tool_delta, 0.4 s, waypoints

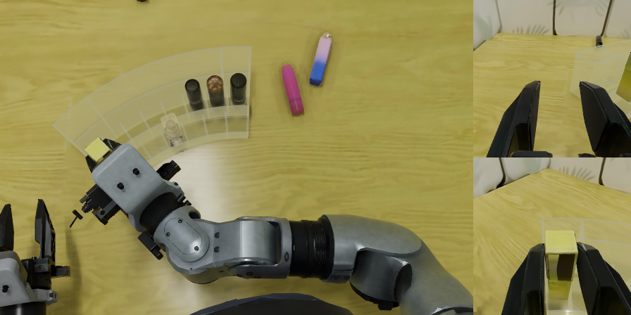R -155 591 162, -68 29 67, 71 3 71, 21. L -243 605 98, -12 11 99, 99 0 12, 32. Camera 708, 0 97 26, 100 0 0

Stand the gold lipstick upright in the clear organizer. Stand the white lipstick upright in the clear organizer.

R487502505500500500479 L500500500500500500501
